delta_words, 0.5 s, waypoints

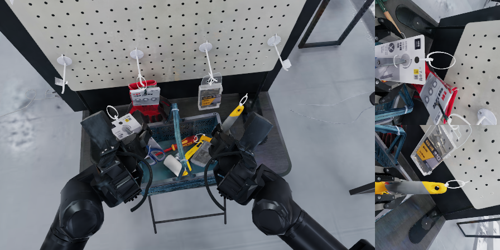R 98 681 297, -2 60 80, 87 40 -28, 22. L -150 661 281, -7 66 75, 89 -30 34, 74. Camera 920, 0 91 42, 100 0 0

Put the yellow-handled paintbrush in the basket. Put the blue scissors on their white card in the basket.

R left 41 down 89 away 1 tipnear 9 ccw 3 tipleft 4 close 11 L right 15 down 23 away 1 tipnear 3 ccw 1 tipright 3 close 13
